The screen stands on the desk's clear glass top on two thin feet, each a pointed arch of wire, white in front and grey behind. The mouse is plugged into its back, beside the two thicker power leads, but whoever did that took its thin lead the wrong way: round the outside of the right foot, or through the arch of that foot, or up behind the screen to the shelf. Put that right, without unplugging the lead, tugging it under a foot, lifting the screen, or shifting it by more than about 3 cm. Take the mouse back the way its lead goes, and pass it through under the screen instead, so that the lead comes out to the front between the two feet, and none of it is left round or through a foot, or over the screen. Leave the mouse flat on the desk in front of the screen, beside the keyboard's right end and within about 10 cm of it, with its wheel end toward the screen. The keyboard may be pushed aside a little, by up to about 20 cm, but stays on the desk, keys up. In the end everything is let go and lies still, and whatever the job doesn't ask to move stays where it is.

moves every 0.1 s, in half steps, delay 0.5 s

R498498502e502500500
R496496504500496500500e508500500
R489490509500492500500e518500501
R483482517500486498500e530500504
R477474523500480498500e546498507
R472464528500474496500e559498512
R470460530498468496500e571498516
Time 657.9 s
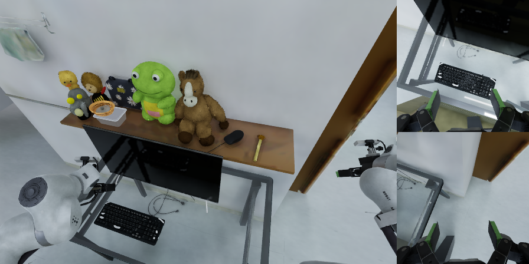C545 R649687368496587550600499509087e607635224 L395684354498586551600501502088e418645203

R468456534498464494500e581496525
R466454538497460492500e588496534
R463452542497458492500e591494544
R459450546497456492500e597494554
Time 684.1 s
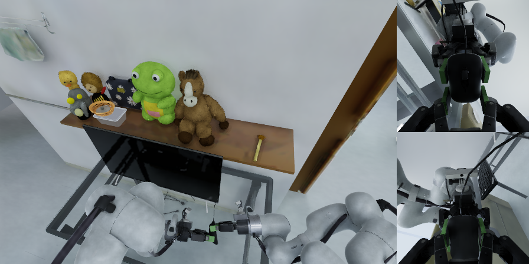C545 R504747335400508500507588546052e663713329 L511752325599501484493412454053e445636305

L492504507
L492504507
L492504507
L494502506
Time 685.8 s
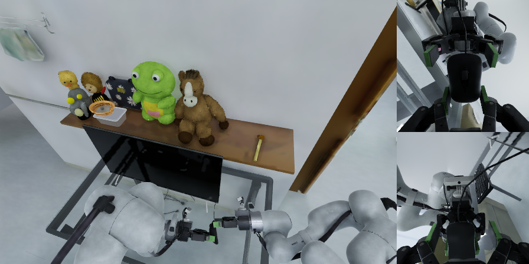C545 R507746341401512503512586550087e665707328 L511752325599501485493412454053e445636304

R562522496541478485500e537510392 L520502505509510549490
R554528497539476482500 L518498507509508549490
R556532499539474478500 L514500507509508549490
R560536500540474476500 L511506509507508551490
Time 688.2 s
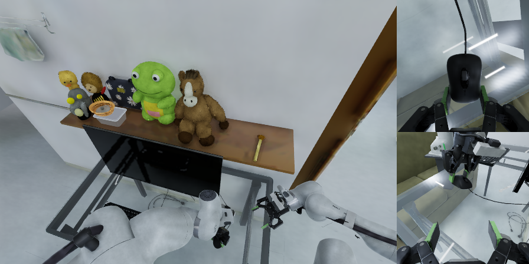C545 R561762348413539470467498594087e685703274 L515774327511597479575478438053e450628280

R500504498 L517524513503504510490
R496498498 L517518509504504506490
R494492498 L518516507
R494492500500502506500e500498496 L518518507
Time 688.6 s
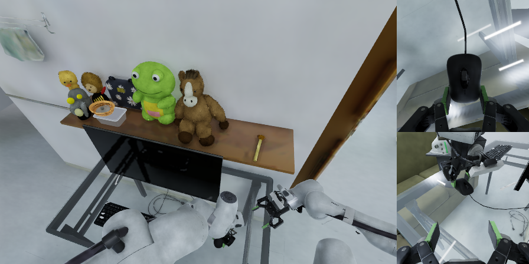C545 R562763348414541469466500594087e685698277 L516778328492598481576494436053e458633280

R494492500500502506500e500496496 L518520507
R496494498 L519516509
R498500496 L521512511
R498500496 L519512509
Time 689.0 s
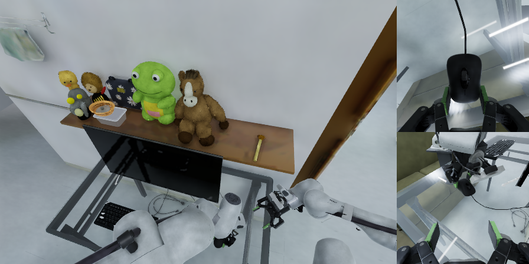C545 R564764349416544468465501594087e685692280 L516783329486597482576499435053e463638281

R498502496 L519512509
L519512509
L519512509
L517512509
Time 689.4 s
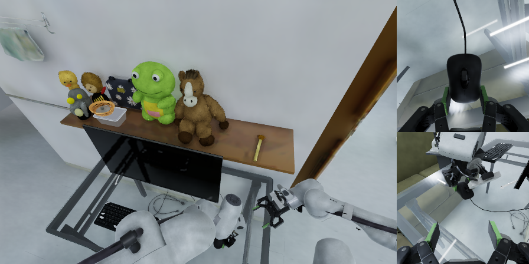C545 R563763349415542468465500594087e685692280 L516784329485597482576499435053e464638281

L512512507
L506512504
L500510500
L496510500
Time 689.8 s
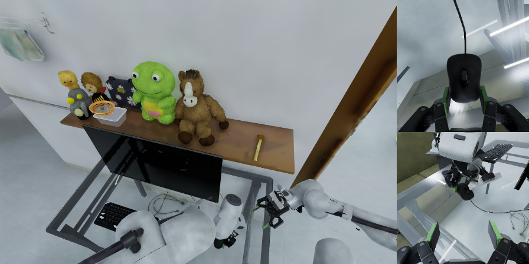C545 R562763349415541468465500594087e685692280 L516784329485597482576499435053e464639281

L494510498
L494510498
L494510498
L494510498
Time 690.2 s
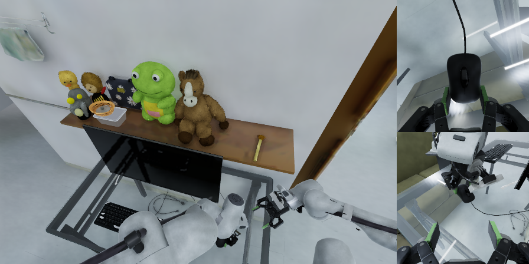C545 R563763348415541468465500594087e685692280 L519785330486597483575500434053e465640281

L498506500502500502525
L500500500502500502525
L494470498500500502525
L488440495500498502518
L486428493500498500506
L474416494500484494500
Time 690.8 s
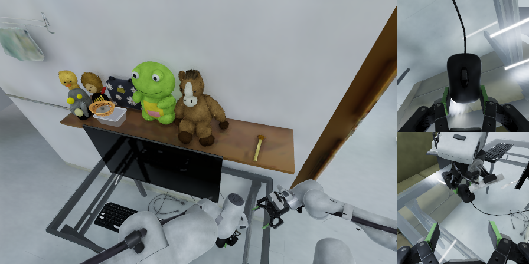C545 R563764348415542468465500594087e685692280 L519785330486597483575500434053e466640281

L462410496499472488500
R474510498500490502500 L446426495499462484500
R448524495498478504500e490518594 L440444490497458482500
R440528496498474504500e487520609 L449460483495464482500
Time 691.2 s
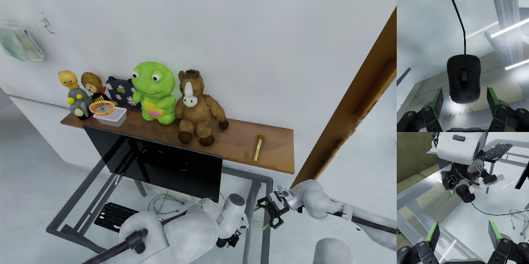C545 R563764348415542468465500594087e685692280 L519784331485597484575501434078e465639281

R424540501496468504500 L453470479495462480500
R417548509494464506500 L457474483495458478500
R427542513494470506500 L463474484495464480500
R421544511494468508500e449548645 L461472486495462480500
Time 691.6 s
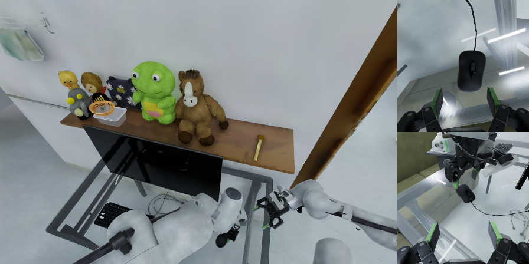C545 R562764348415541468464500593087e685692281 L517776334490598485583500444078e460635280

R417544507491464509500e437552642 L461470486495460478500
R432538506491468509500 L465470486495464480500
R430542498492472507500 L463470486495460480500
R432542494492476507500 L465470484495458480500
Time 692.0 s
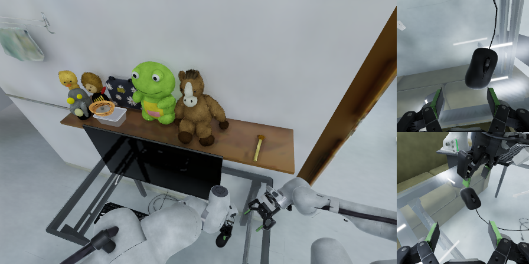C545 R554767345419541457453500588087e683692294 L513775335498599484591495458078e455631280

R444536491491482509500e447538575 L471470482495464482500
R451534487492488507500e454530561 L471472482493464482500
R459534487494492506500 L475472482493462484500
R463534488496494502500 L475472484493464484500
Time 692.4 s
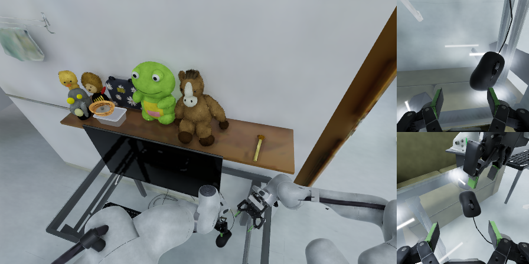C545 R542773345427539443439500579087e675695315 L509775337509599485596488476078e450629281

R470526492 L479472481493474486500
R472522494e474508530 L481472479493476488500
R472522496e474504530 L485474479493478488500
R474524494 L485474479495478488500
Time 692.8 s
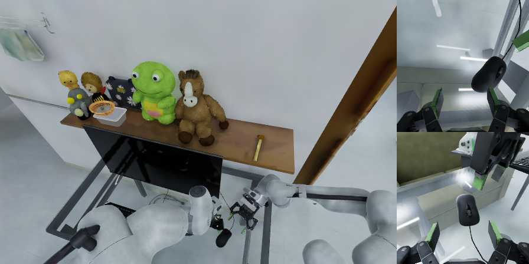C545 R535777343431536437432500574087e669698325 L506774338517598487598482494078e447627281

R478528493 L485474481495480488500
R481526491 L485474479495480488500
R481526491 L485474479495480488500
R482522493e472494528 L487474479495482490500
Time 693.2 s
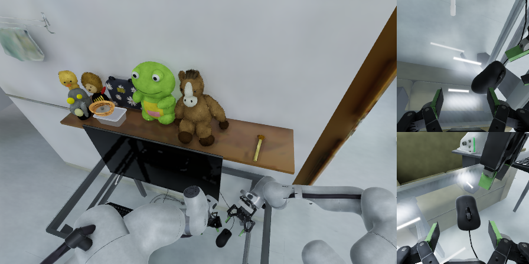C545 R532779341431535436432500573087e666698328 L505774339521597488598479507078e446626281

R484520495e476492525 L487474477495488490500
R490518497 L489474477497492490500
R494516498 L489476477497494490500
R496516500 L489476477497494492500
